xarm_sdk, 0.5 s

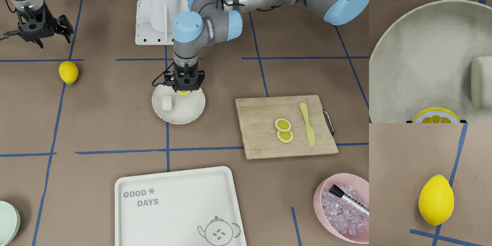R 240 -385 139, -7 -3 -100, 24 -97 1, 87. L 370 58 38, 0 0 -100, -1 -100 0, 57. Camera 854 -1 801, -41 7 -91, 6 100 5
right.set_servo_cartesian([239.8, -385.2, 139.2, 179.3, 4.1, 13.9])
right.set_gripper_position(841)
left.set_servo_cartesian([369.9, 58.4, 38.0, -179.8, -0.1, -0.6])
left.set_gripper_position(554)

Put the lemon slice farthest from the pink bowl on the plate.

right.set_servo_cartesian([239.9, -385.2, 139.1, 179.3, 4.1, 13.9])
right.set_gripper_position(847)
left.set_servo_cartesian([367.6, 54.5, 28.2, -179.9, 0.0, -0.7])
left.set_gripper_position(415)
